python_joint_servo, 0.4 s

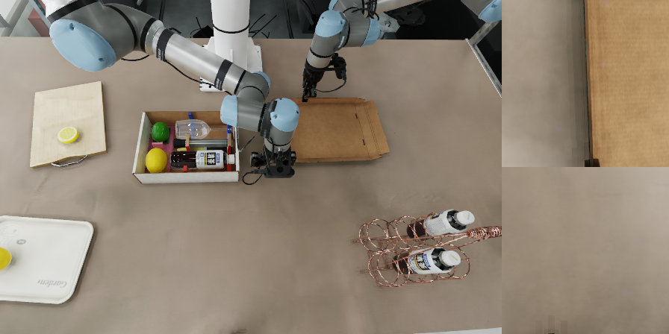R joints 27 -18 45 -74 107 71, 490 123 14, 0 0 -100, -2 -100 0, 81. L joints -9 -89 -121 -106 -92 -172, 200 287 38, 7 0 -100, 100 -2 7, 4. Camera 855 -9 799, -43 7 -90, 6 100 5
right.servo_j([0.474, -0.321, 0.785, -1.291, 1.870, 1.248])
right.gripper.move(0.081)
left.servo_j([-0.156, -1.560, -2.117, -1.848, -1.613, -3.008])
left.gripper.move(0.004)

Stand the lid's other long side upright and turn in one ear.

right.servo_j([0.445, -0.377, 0.897, -1.301, 1.848, 1.553])
right.gripper.move(0.080)
left.gripper.move(0.000)
